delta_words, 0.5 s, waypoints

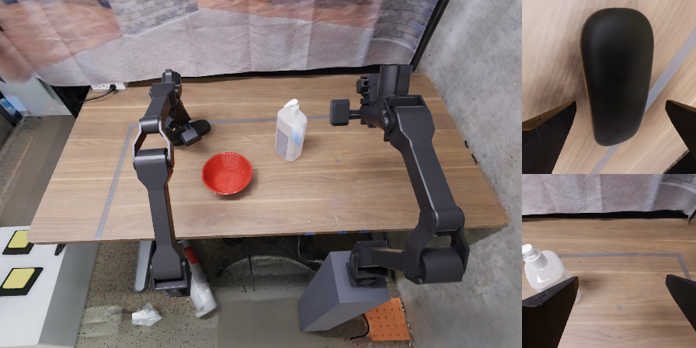R 257 540 560, -6 61 79, 100 1 7, 85. L -263 784 709, 2 95 32, -51 -26 82, 86. Camera 834, 0 84 55, 100 0 0

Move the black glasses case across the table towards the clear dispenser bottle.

R right 0 L right 1 down 24 away 7 cw 1 tipright 1
